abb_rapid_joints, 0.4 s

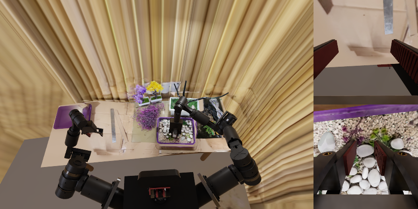R joints -42 71 61 -85 59 110 -110, 381 -145 52, -17 2 -98, 18 98 -1, 31. L joints 50 72 -96 -113 -48 142 -49, 377 457 173, 1 -3 -100, -1 -100 3, 86. Camera -118 3 1385, 52 -1 -85, -5 -100 -2
T_ROB_R: MoveAbsJ [-41.9,70.9,61.0,-84.6,58.8,109.7,-110.4], vmax, fine, tool0;
T_ROB_R: g_MoveTo 31.0;
T_ROB_L: MoveAbsJ [50.2,72.2,-95.8,-113.4,-47.8,141.6,-48.9], vmax, fine, tool0;
T_ROB_L: g_MoveTo 85.6;

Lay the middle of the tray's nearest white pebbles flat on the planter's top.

T_ROB_R: MoveAbsJ [-33.2,69.6,62.8,-80.1,54.8,113.4,-106.4], vmax, fine, tool0;
T_ROB_R: g_MoveTo 0.0;
